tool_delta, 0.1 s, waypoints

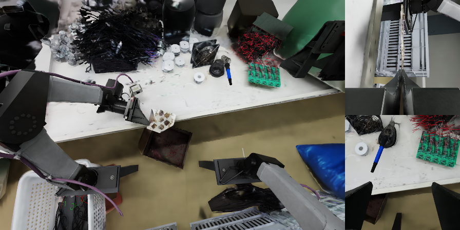R 340 244 233, -3 53 85, 100 0 4, 87. L -95 503 146, 97 12 -19, 8 -97 -22, 0. Camera 551, 2 94 33, 100 -2 0

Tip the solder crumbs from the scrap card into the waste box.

R500500500 L505508503501498528499
